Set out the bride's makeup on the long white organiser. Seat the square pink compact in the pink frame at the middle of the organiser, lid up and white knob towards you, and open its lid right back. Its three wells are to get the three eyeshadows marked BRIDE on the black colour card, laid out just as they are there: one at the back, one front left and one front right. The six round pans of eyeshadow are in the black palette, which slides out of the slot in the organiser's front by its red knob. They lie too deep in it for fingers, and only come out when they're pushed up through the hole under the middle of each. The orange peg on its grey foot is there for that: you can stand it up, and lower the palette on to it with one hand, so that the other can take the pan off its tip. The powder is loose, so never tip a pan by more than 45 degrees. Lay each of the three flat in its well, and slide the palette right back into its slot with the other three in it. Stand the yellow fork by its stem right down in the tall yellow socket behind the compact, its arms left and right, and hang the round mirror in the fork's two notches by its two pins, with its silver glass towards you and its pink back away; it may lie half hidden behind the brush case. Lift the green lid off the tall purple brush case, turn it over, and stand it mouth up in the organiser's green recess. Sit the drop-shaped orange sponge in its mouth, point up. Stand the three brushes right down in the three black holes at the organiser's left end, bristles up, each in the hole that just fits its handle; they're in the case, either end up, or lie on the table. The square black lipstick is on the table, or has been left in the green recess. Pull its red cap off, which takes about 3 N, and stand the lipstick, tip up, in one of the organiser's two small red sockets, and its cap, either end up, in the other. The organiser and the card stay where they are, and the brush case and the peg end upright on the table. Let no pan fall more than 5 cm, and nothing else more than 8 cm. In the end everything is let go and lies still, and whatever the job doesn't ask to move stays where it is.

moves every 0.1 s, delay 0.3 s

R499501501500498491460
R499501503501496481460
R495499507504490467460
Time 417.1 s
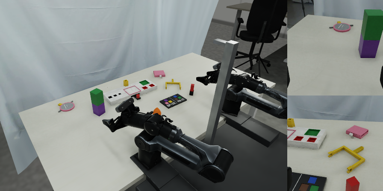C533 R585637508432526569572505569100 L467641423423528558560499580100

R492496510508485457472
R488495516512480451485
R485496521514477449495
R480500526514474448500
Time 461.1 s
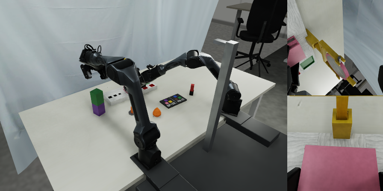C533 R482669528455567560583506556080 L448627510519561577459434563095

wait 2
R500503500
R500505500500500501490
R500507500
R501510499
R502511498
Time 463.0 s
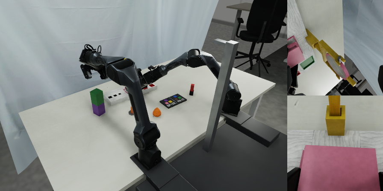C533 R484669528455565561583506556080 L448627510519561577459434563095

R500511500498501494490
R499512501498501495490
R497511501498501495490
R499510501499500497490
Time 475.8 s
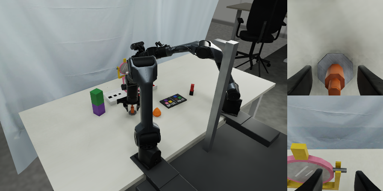C533 R486629544451550572583501556033 L485675478496597526599500515049

L500500500500500500491
L500500500500500500491
L500500500500500500491
hold
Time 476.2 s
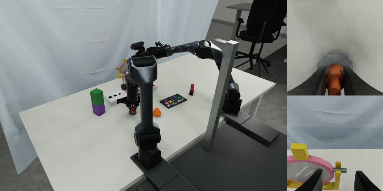C533 R486629544451550572583501556033 L486675478496597526599500515018

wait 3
L501487497
L503474494498501500490
L516460486498505500490
L528451482500509500490
L544453479501515501490
L554457477501519501490
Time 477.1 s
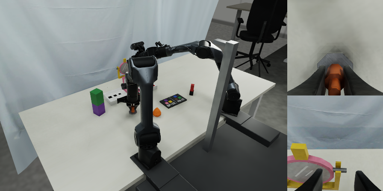C533 R486629544451550572583501556033 L487671476497597524599499515018

L563469480500524501490
L568478483500526501490
L573490492500528501490
L576497501501528501490
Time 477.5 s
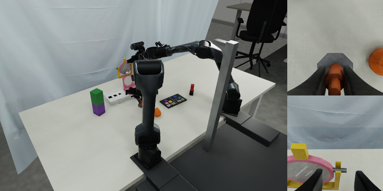C533 R486629544451550572583501556033 L502657471502596526600499498018

L577507509502526501490
L577517513502524500490
L569525514503520500490
L562528514503518499490
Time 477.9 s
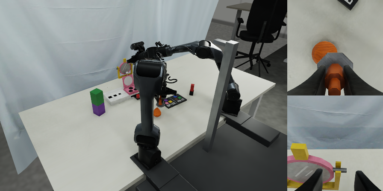C533 R486629544451550572583501556033 L527655468510597524594499466018

L545526510503513499490
L532523507502509499490
L518517505502505500490
L509513504501503500490
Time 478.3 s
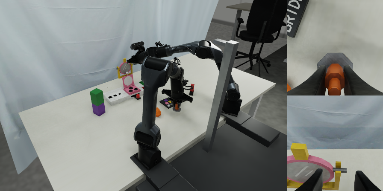C533 R486629544451550572583501556033 L548665470514597521584499445018

L504505504
L502501503
L502499502
L501499502
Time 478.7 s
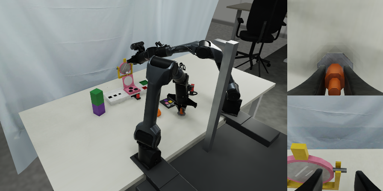C533 R486629544451550572583501556033 L554671471515597520581499441018

L501499502
L501499502
L501499502
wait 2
L500499501501500499490
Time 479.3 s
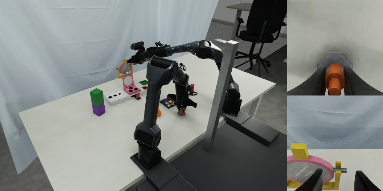C533 R486629544451550572583501556033 L554672471515597520580500441018

L500499501502500499490
L500502501
L499505499
L499506499
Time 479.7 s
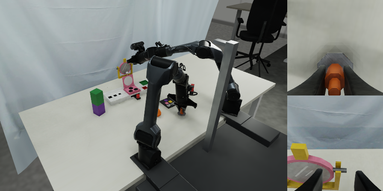C533 R486629544451550572583501556033 L555672471516597521580500440018

L499507499
L499508499
L499509499
L499507498
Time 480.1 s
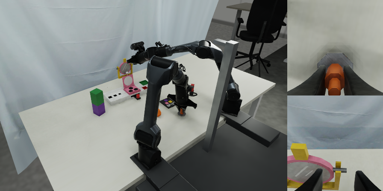C533 R486629544451550572583501556033 L555673472517596522580500440018

L499505498
L499503498
L499502498
L499502498
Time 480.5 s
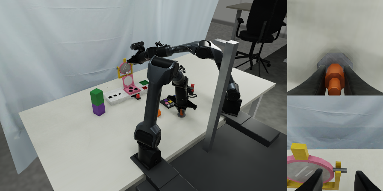C533 R486629544451550572583501556033 L555675472516596522580500440018

L499502498
L499502498
L499502498
L499502498
L500500500
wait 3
L500500500500500500514
L500499501500500500514
L500499501500500500510
hold
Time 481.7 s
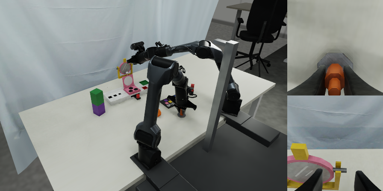C533 R486629544451550572583501556033 L555675472517596522580500440019

R504512491495501497500 L497486496
R508523481491503495500 L493473491499501501500
R514540463485503491500 L491461490500500500500
R518553447481503487500 L491454492
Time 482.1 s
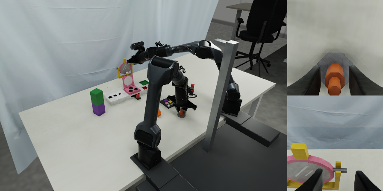C533 R486629544451550571583501556033 L555675472516596522580500440030

R523560436478501483500 L480467490502498501500
R525561430477500482500 L467482486502496502500
R524556436480499483500 L451494472500495504500
R522551443483498485500 L441499460498494505500
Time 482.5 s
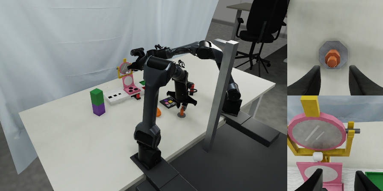C533 R489641531456565563584504554033 L553664469517596522580499440030

R515540464488498489500 L443496446498495505500
R510534480493499491500 L447494437498497504500
R508524493497500494500 L459492432499500502500
R507518498499500495500 L468493431499502500500
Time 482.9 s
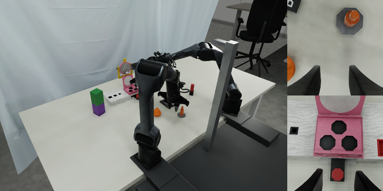C533 R494656510467583545583503556033 L538661459513597522584501445030

R506512500499501496500 L480494440500504498500
R505511500499501497500 L489496449500505497500
R505511500500501497500 L496497464500505497500
R505510500500500497500 L499498476500504498500
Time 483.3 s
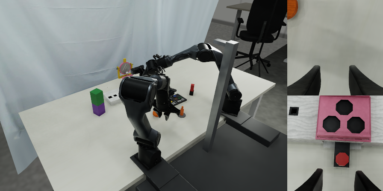C533 R495661507469585542583502556033 L525658438512597522583502445030

R505509501 L500499487500503499500
R504506501 L500500493
R502503500 L499500496
L499500496
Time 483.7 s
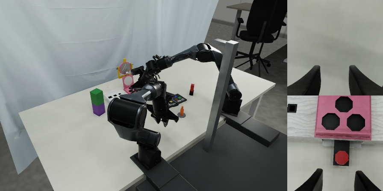C533 R496662507470586541583501556033 L523657427516596522581500441030

L499500496
L499501497
L499501498
hold
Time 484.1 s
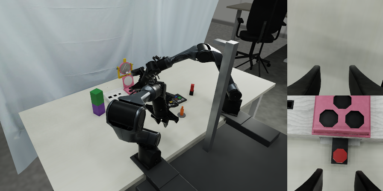C533 R496663507471586541583501556033 L523657426516596523580500440030

hold
hold
hold
R496509504
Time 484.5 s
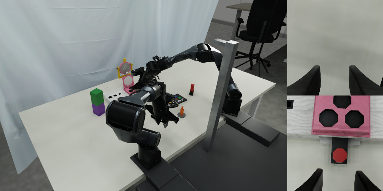C533 R496663507472586541583500556033 L523657425517596522580500440030

R492518508
R489525512
R486525517
R486517517501500503500
R487511515501500504500
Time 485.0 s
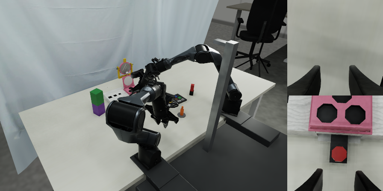C533 R497668507474587541583498556033 L523657425517596522580500440030

R489505511501500504500
R490502509500500504500
R491499507500500503500
R492496506500500503500
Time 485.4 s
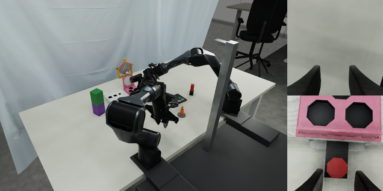C533 R495676511475587541583497556033 L523657425517596522580500440030

R493495504500500503500
R494495503
R494495503
R494495503
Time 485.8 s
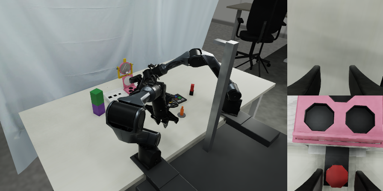C533 R494677512474587541583498556033 L523657425517596522580500440030

R495496503500500502476
R497498502500500502476
R498499501500500501485
R498499500500500501485
R499499500500500501485
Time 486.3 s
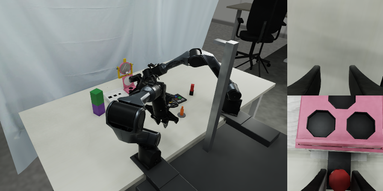C533 R493676513473587541583499556025 L523657425517596522580500440030

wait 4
R500500500500500500514
R501501499500500500505
hold
R504501499
R504499500
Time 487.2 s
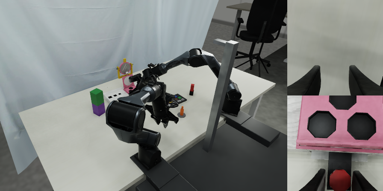C533 R492676513472587541583500556031 L523657425517596522580500440030

R503497500
R503497501
R503497501
R504498500
R505500499
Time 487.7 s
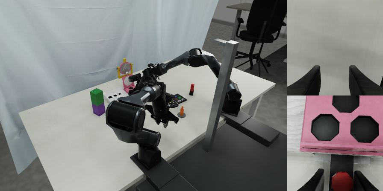C533 R491676513470586541583502556030 L523657425517596522580500440030

R505500499500501498479
R504500499500501498479
R502499498500500499490
R502500498500500499490
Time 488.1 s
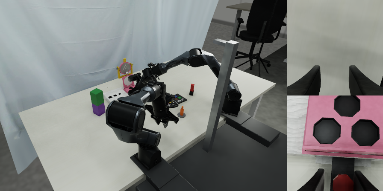C533 R491675514470586541583501556025 L523657425517596522580500440030

R501500498500500500490
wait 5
R507500492
R512500485500499500490
R517500478
R518501476
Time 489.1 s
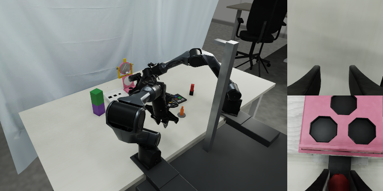C533 R492675513471586541583501556020 L523657425517596522580500440030

R518501475501501500490
R518501475
R518500475
R518500475
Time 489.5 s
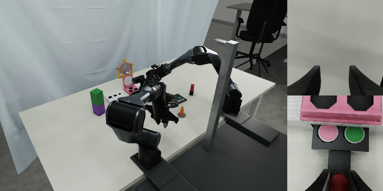C533 R498675506472587541582500557020 L523657425517596522580500440030

R518500475
R518500475500500500490
R514500478
R511500481
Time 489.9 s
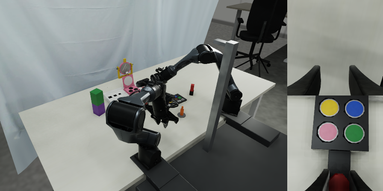C533 R505676496472587541583500556020 L523657425517596522580500440030

R506499489
R502499495
R498497500
R498497502
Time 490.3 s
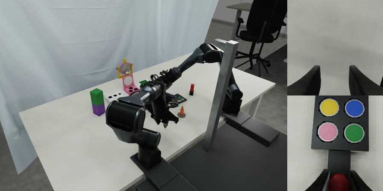C533 R510676489473587540583500556020 L523657425517596522580500440030

R498496502
R498496502
R498497502
R498498501
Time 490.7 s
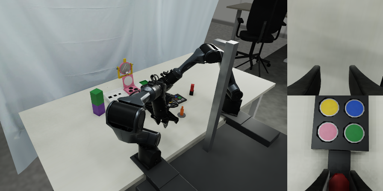C533 R510677487473587540583500556020 L523657425517596522580500440030

hold
hold
hold
R500486501500501500490
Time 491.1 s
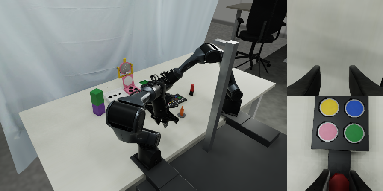C533 R510676488472587541583499556020 L523657425517596522580500440030

R502473501500502500490 L500499500
R504454499 L502490513506500499512
R505443497499501502490 L504481526512500498512
R512433494498498503490 L507463544521500497506
R517428492498495503490 L508450558527499497500
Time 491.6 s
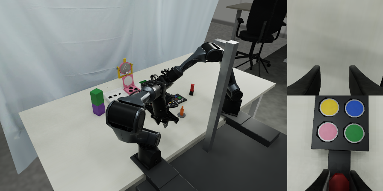C533 R511671488473586542583499555020 L523657425517596522580500440033

R525427490498492503490 L507438563531499497500
R531428488499490504490 L506433564532499497500
R538433487499488504490 L506430560530498497500
R544438486500486504490 L506427557530499497500
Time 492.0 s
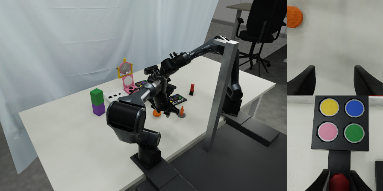C533 R515648488469586542583502556020 L526646438520589541580509441041

R552447487501485504490 L506424552530499497500
R557452488501484505490 L506422549529499496500
R561460488502482508490 L507420546529499496500
R563465488502480510490 L508418544528499496500
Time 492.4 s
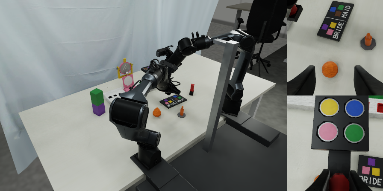C533 R528623485459583538575507566020 L528624456523570568582524448041

R562478489503479511490 L514423544526500495500
R560488490503478511490 L519429544523500494500
R555510490503477509490 L528466541509501492500
R552526491504477507490 L537500537497502490500
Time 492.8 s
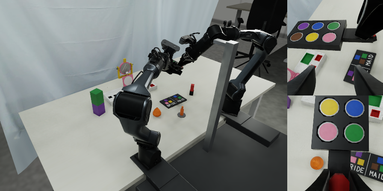C533 R549608482444577531560513579020 L530600470524545586583535458041

R539549486503478501490 L539537524485502491500
R528564482502479496490 L538557514478501492500
R515572476503483490490 L532568502475500495500
R507573470502485488490 L527576493472499497500
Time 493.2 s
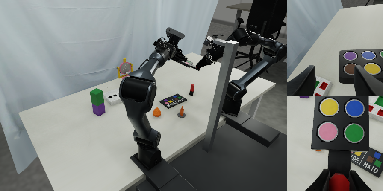C533 R570611480431570518538515591020 L538593484527539588586532460041

R505570465502490487490 L521580483471498499500
R507571464504493484490 L518581477471497501500
R509560467504497486490 L513578472472496503500
R510550472503499489490 L510576469472496504500
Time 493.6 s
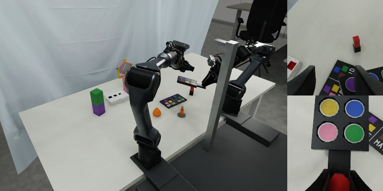C533 R577635473438578507522508597020 L548615484529560575587516453041

R509535483502501494490 L507566470476496504500
R507525492500501497490 L506557473480496503500
R504515497 L505541482487497502500
R502509498 L505529489491498501500
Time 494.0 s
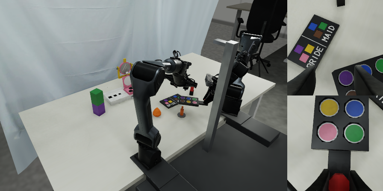C533 R581654464450586509519501598020 L551640475524581553588505453041

R501505498 L504516495496499500500
R500505498 L504507499
R500505499 L505503500
R501504499 L505501501
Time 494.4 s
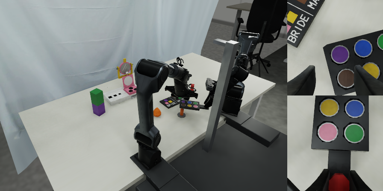C533 R582658463451587509521502598020 L551653468519589541589501455041

R501503499 L505501501
R500502500 L504501502
L503501501
L502501501
